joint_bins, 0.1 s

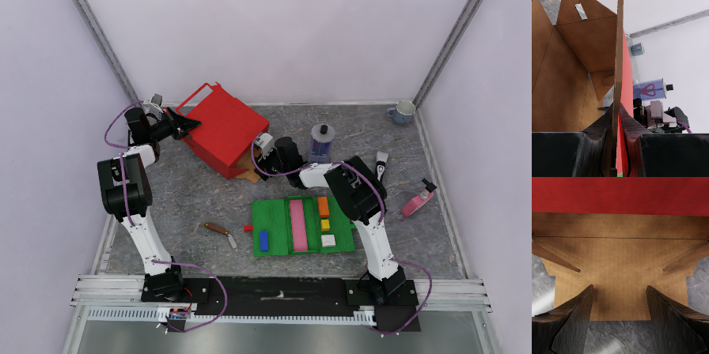R joints 35 129 75 25 -16 -9, 441 61 22, 52 72 -46, 81 -59 0, 55. L joints 15 120 76 31 61 -55, 520 273 167, 68 -72 -12, -21 -35 91, 3. Camera -153 -5 970, 50 4 -87, 2 -100 -4

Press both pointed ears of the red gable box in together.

128 128 128 128 128 128 162 128 128 128 128 128 128 0
